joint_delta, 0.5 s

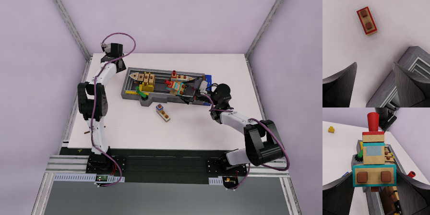R joints 18 82 35 54 -53 -14, 318 -65 231, 31 95 9, 88 -32 36, 63. L joints -6 121 102 -30 -27 -25, 537 318 119, 62 41 -67, 50 -86 -5, 61. Camera -168 6 935, 48 2 -88, 2 -100 -2

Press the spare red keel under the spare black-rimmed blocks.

R500500501500500499459 L517648654446415369501
